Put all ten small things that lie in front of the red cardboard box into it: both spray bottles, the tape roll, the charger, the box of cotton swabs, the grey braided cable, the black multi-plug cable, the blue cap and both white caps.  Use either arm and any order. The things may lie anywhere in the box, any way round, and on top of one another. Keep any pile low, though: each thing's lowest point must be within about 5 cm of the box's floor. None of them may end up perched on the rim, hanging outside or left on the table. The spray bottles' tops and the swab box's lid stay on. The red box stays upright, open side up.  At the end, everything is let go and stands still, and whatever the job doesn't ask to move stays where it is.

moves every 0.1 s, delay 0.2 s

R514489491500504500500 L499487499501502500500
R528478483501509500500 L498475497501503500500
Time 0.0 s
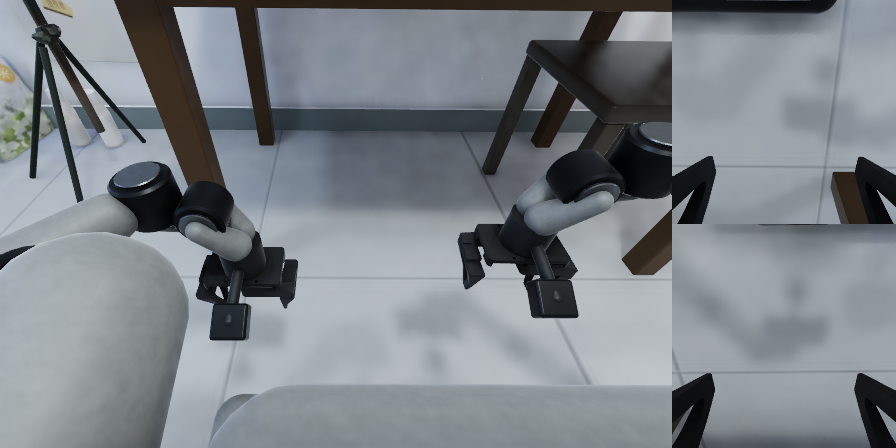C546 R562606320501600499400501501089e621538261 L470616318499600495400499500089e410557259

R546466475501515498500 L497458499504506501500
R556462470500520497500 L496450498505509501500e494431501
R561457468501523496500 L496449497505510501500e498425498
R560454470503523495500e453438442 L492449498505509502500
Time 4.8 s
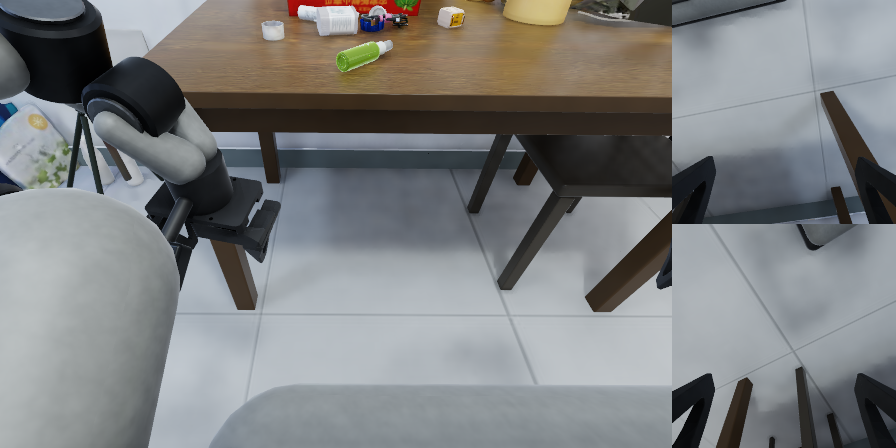C546 R600577295500600500413500550089e596484226 L468580317498600508402496521089e410516257

R501478500e502475500 L500483497e498480501
R501478500e501476500 L501479500e499479500
R501478501e501477500 L501477501e500479500
R501479501e502477500 L500481499e499480501
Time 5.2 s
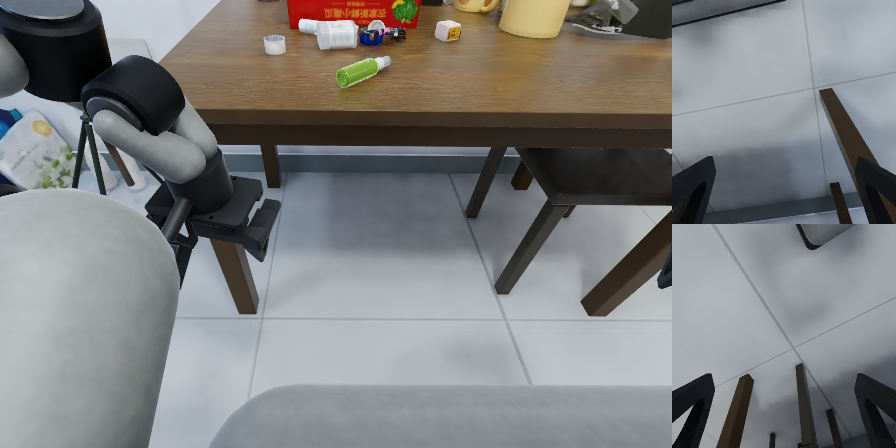C545 R598573298500600500413500550089e594480229 L466576320498600507402496521089e408512260

R501478500e503475500 L500483498e498480501
R501478500e502475500 L502474503e499478501
R500478501e501477500 L500476502e500478500
R501479501e502477500 L499484498e499480501
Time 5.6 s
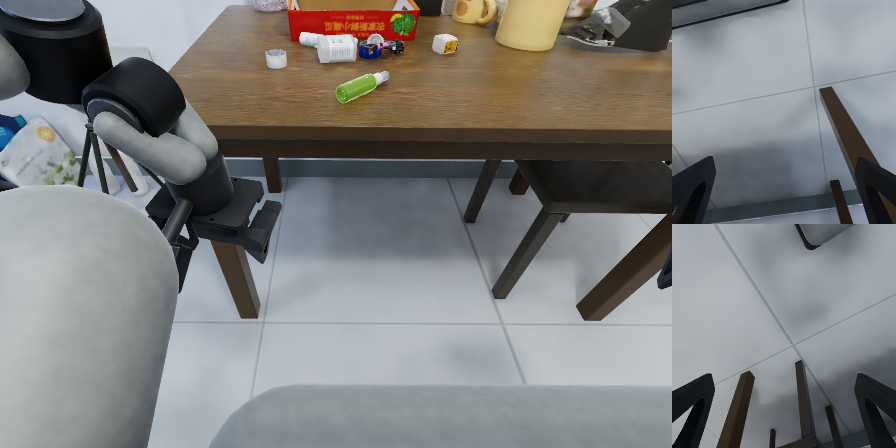C546 R603575297500600500413500550089e600482229 L471578319498600508402497521089e413514258

R501478500e502476500 L500483498e499480501
R501477500e501476500 L501479500e499479501
R501479501e502477500 L500483498e499480500
R501478500e503475500 L500483497e498479501
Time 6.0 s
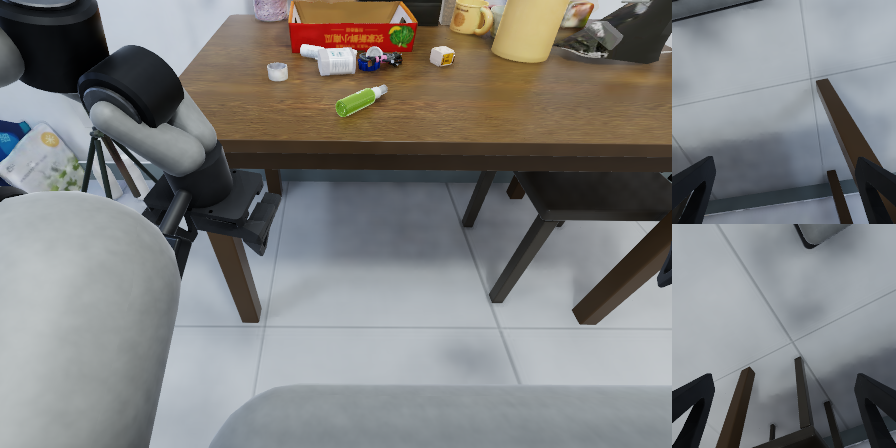C546 R599576296500600500413500549089e596483227 L467578317497600509402496521089e410515256

R501478500e502475500 L502475502e499478500
R501478501e501477500 L501475503e499478500
R501479501e502477500 L500482499e499480501
R501478500e503475500 L500485496e498480501
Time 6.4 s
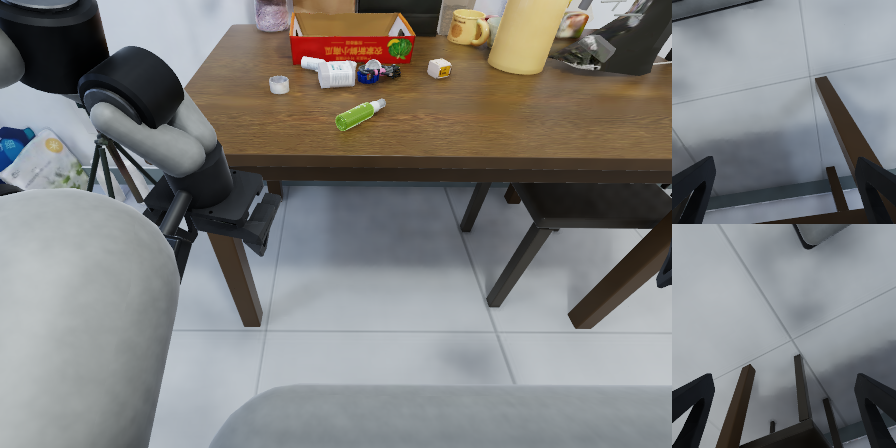C546 R601578296500600500413500549089e598485227 L469580318497600509402495521089e412517256

R501478500e502475500 L501480499e499479500
R501477501e501477500 L502478500e499480500
R501478501e500478500 L502477502e500480500
R501479501e501477500 L500483498e499481500
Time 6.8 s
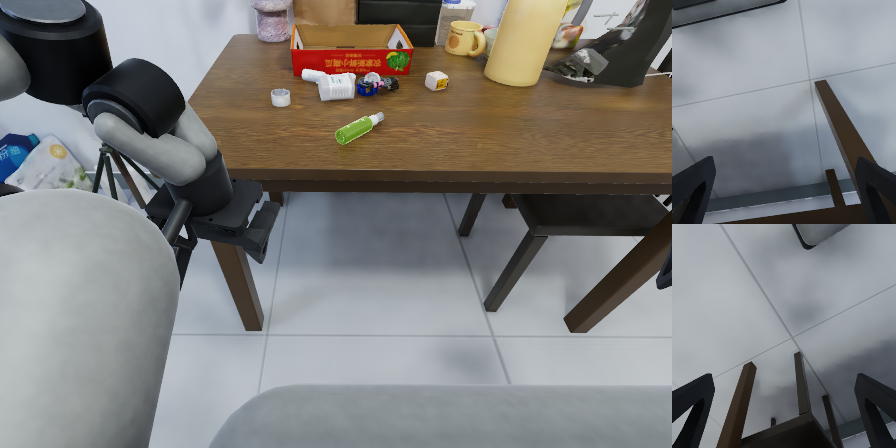C546 R600572297499600500413500550089e597479228 L468575318498600508402496521089e410511258

R501478501e502475500 L500483497e499480500
R501478500e501476500 L501478499e499478500
R501479501e501477500 L501477501e500479500
R501479501e502477500 L500480500e499480500
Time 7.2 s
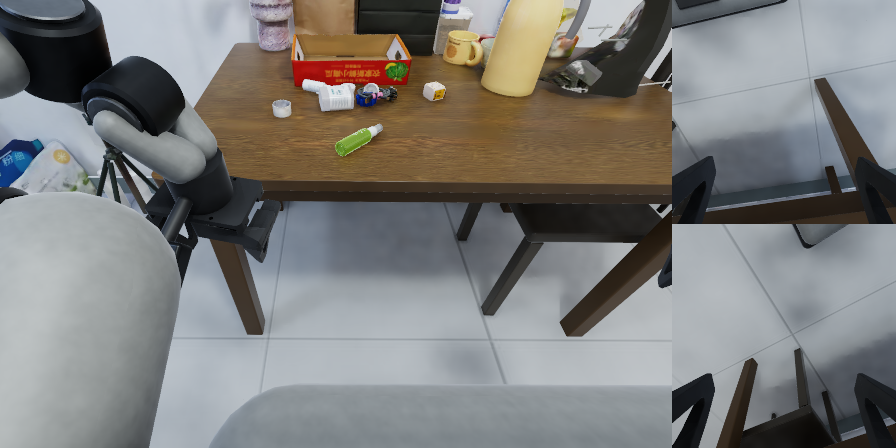C545 R597578298500600500413500550089e593485229 L465581320498600507402497521089e407517259

R500478500e503475500 L500481499e498479501
R501484499e502481500 L501482502e499484501
R501491501e501490500 L501489502e499491501
R501497501e501496500 L501497500e499498501
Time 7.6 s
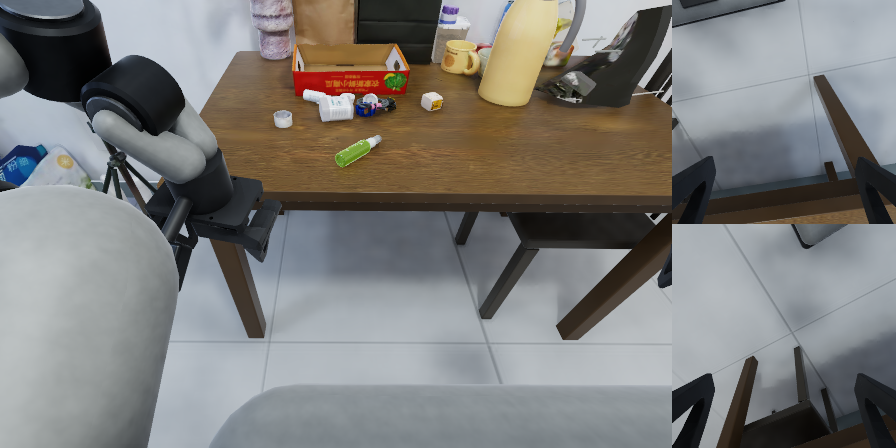C546 R599575301500600500414500550089e595482232 L467578323498600507402496522089e409514263

Re501498500 L500504497e499501500
Re501498500 L500502499e499501500
Re501498500 L500499502e499500501
hold
